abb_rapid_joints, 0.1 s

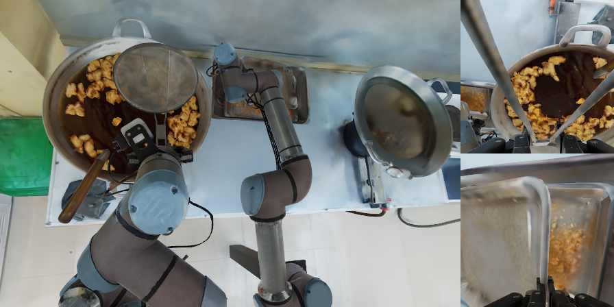R joints 101 -23 30 -104 -120 6, 891 -132 176, 20 -47 -86, -1 88 -48, 5. L joints 51 -111 98 -98 -72 -40, 459 212 564, 48 2 -88, -8 100 -2, 29. Camera 303 194 1183, 22 -23 -95, -5 -97 23
T_ROB_R: MoveAbsJ [100.7,-23.3,30.5,-104.0,-119.6,6.1], vmax, fine, tool0;
T_ROB_R: g_MoveTo 5.3;
T_ROB_L: MoveAbsJ [50.8,-110.9,97.7,-98.1,-71.6,-39.7], vmax, fine, tool0;
T_ROB_L: g_MoveTo 29.4;

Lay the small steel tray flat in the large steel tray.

T_ROB_R: MoveAbsJ [100.9,-20.1,25.6,-100.9,-121.9,10.7], vmax, fine, tool0;
T_ROB_R: g_MoveTo 0.5;
T_ROB_L: g_MoveTo 0.0;
